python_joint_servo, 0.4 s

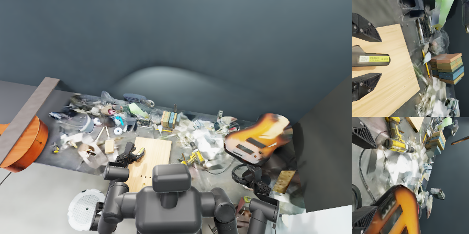R joints 50 -13 -60 -140 -23 36 56, 265 -443 206, 77 29 -57, 36 -93 2, 108. L joints 14 21 3 -144 -8 74 -40, 401 227 117, 63 -34 -70, -48 -88 0, 66. Camera -111 -6 1354, 55 -2 -83, 1 -100 3
right.servo_j([0.872, -0.222, -1.046, -2.438, -0.409, 0.634, 0.985])
right.gripper.move(0.108)
left.servo_j([0.248, 0.373, 0.060, -2.508, -0.134, 1.292, -0.695])
left.gripper.move(0.066)

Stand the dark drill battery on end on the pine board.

left.servo_j([0.238, 0.356, 0.025, -2.434, -0.138, 1.228, -0.671])
left.gripper.move(0.059)
